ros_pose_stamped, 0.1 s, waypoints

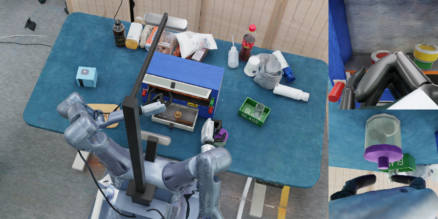R 323 -243 97, 51 -64 -58, 78 62 0, 26, tips -2 95 117, -15 118 145, -20 78 90, -37 80 83, -54 81 72. L 421 65 145, 99 -3 -15, -3 -100 1, 63, tips 3 86 134, 18 137 152, 19 79 82, 36 83 73, 54 83 67. Camera -562 -215 1787, 47 13 -87, 26 -96 0
right_pose: {position: {x: 0.3225, y: -0.2428, z: 0.0972}, orientation: {x: 0.385, y: 0.800, z: -0.197, w: 0.416}}
right_gripper: {position: 0.0259}
right_thumb: {thumb_x: -0.0019, thumb_y: 0.0947, thumb_z: 0.1166}
right_index: {index_x: -0.0146, index_y: 0.1183, index_z: 0.1452}
right_middle: {middle_x: -0.0195, middle_y: 0.0778, middle_z: 0.0903}
right_ring: {ring_x: -0.0375, ring_y: 0.0797, ring_z: 0.0826}
right_little: {little_x: -0.0544, little_y: 0.0810, little_z: 0.0719}
left_pose: {position: {x: 0.4206, y: 0.0653, z: 0.1448}, orientation: {x: 0.758, y: -0.008, z: 0.652, w: 0.011}}
left_gripper: {position: 0.0635}
left_thumb: {thumb_x: 0.0026, thumb_y: 0.0858, thumb_z: 0.1345}
left_index: {index_x: 0.0184, index_y: 0.1372, index_z: 0.1525}
left_middle: {middle_x: 0.0188, middle_y: 0.0792, middle_z: 0.0823}
left_ring: {ring_x: 0.0358, ring_y: 0.0832, ring_z: 0.0732}
left_little: {little_x: 0.0543, little_y: 0.0834, little_z: 0.0669}

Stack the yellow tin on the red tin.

right_pose: {position: {x: 0.3232, y: -0.2425, z: 0.0970}, orientation: {x: 0.387, y: 0.800, z: -0.197, w: 0.414}}
right_gripper: {position: 0.0324}
right_thumb: {thumb_x: -0.0017, thumb_y: 0.0950, thumb_z: 0.1159}
right_index: {index_x: -0.0145, index_y: 0.1174, index_z: 0.1449}
right_little: {little_x: -0.0544, little_y: 0.0810, little_z: 0.0720}
left_pose: {position: {x: 0.4164, y: 0.0363, z: 0.1508}, orientation: {x: 0.759, y: -0.010, z: 0.651, w: 0.007}}
left_gripper: {position: 0.0706}
left_thumb: {thumb_x: 0.0024, thumb_y: 0.0864, thumb_z: 0.1339}
left_index: {index_x: 0.0184, index_y: 0.1361, index_z: 0.1524}
left_ring: {ring_x: 0.0358, ring_y: 0.0831, ring_z: 0.0733}
left_little: {little_x: 0.0544, little_y: 0.0834, little_z: 0.0670}
